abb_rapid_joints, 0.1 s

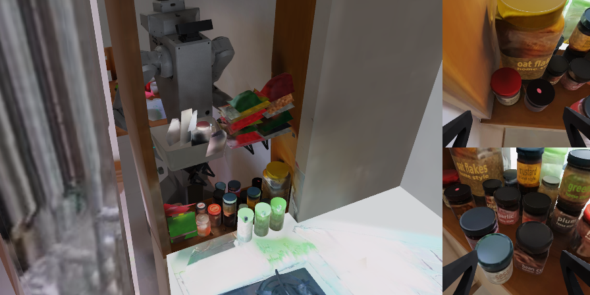R joints 35 -15 16 117 2 -8 15, 356 -49 128, 77 54 -33, 57 -82 0, 82. L joints -39 4 4 -137 7 46 -2, 363 247 217, 79 1 -61, 2 -100 1, 89. Camera 1735 -724 1374, -73 39 -56, 48 88 0
T_ROB_R: MoveAbsJ [35.0,-14.5,15.5,116.8,2.4,-7.9,14.7], vmax, fine, tool0;
T_ROB_R: g_MoveTo 81.9;
T_ROB_L: MoveAbsJ [-39.0,3.8,3.8,-136.9,7.2,45.5,-2.1], vmax, fine, tool0;
T_ROB_L: g_MoveTo 88.9;

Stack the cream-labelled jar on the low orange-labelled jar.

T_ROB_R: MoveAbsJ [34.6,-15.0,16.5,116.0,2.9,-7.3,15.5], vmax, fine, tool0;
T_ROB_R: g_MoveTo 81.0;
T_ROB_L: MoveAbsJ [-39.2,3.8,3.9,-136.7,7.2,45.2,-2.0], vmax, fine, tool0;
